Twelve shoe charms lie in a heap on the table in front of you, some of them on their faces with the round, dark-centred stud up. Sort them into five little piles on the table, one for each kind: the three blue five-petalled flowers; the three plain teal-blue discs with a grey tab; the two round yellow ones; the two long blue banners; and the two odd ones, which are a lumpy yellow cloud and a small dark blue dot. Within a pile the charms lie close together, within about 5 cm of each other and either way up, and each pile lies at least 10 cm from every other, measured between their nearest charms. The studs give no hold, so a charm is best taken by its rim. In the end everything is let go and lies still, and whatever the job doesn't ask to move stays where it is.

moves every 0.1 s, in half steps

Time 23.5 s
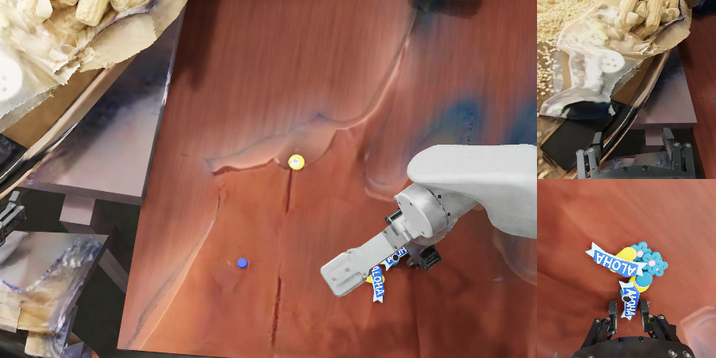C572 R549788316500600500441500581027e609672293 L417740321507557582600501491071e445734203

R500510500
R500510500
R500506498
R500504498
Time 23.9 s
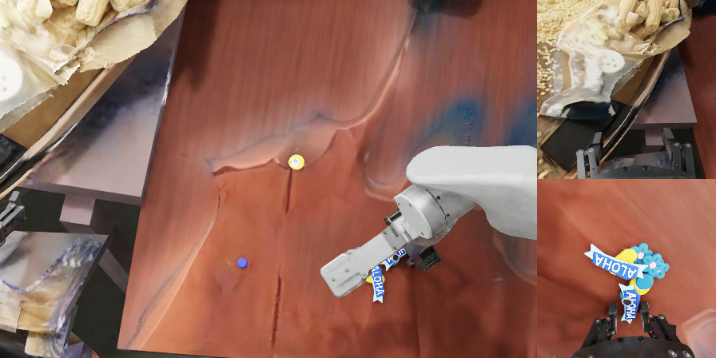C572 R549789316500600500441500581027e609673293 L417740321507557582600501491071e445734203

R500504498500500498486
R500502498500500498486
R500502498498498500490
R500502498498498500494
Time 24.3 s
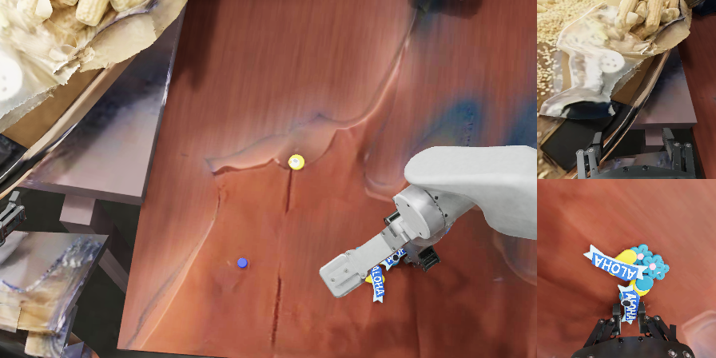C572 R549789316500600500441500581018e609673293 L417740321507557582600501491071e445734203

R500500498500500500495
R500500498500500500495
R500490498500500500505
R502480500
